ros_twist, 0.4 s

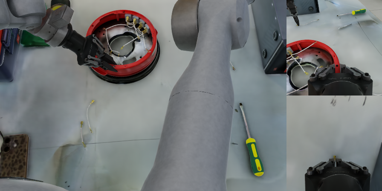R 638 -422 11, 4 0 -100, 27 -96 0, 5. L 489 -95 69, -14 -69 -71, -98 20 0, 14. Camera 9 -194 904, 42 2 -91, 1 -100 -2

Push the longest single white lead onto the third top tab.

right_twist: {linear: {x: -0.002, y: 0.006, z: 0.143}, angular: {x: 0.16, y: -0.21, z: -0.38}}
right_gripper: {position: 0.000}
left_twist: {linear: {x: 0.000, y: 0.000, z: 0.000}, angular: {x: 0.00, y: 0.00, z: 0.00}}
left_gripper: {position: 0.000}
